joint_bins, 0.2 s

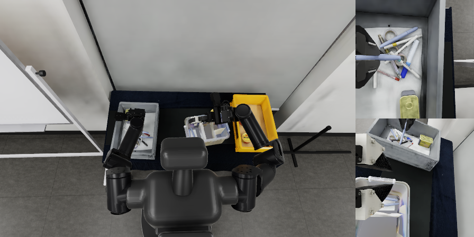R joints -39 -42 33 -90 -112 70 -38, 500 -98 233, 26 49 -83, 24 -87 -44, 34. L joints -32 17 -30 -65 107 -16 86, 494 284 127, 0 18 -98, 100 -3 0, 8. Camera -124 36 1492, 46 -3 -89, -2 -100 2

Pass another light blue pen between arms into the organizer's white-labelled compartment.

143 126 122 112 127 120 135 109 132 155 102 86 148 125 138 0
